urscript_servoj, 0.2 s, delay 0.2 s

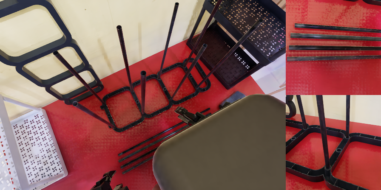R joints 55 -37 31 -140 -88 -28 -23, 196 -128 150, 75 26 -61, -58 -20 -79, 37. L joints 86 51 14 -151 -33 19 -37, 86 222 127, 19 -41 -89, -98 0 -21, 49. Camera 156 67 848, 25 -13 -96, -46 -89 0
servoj([0.9664, -0.6450, 0.5478, -2.4489, -1.5356, -0.4911, -0.4051]) # right
rq_move(166) # right
servoj([1.4970, 0.8838, 0.2391, -2.6279, -0.5799, 0.3294, -0.6405]) # left
rq_move(137) # left

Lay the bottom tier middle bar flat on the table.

servoj([0.9702, -0.6470, 0.5498, -2.4461, -1.5363, -0.4860, -0.4063]) # right
rq_move(165) # right
rq_move(134) # left
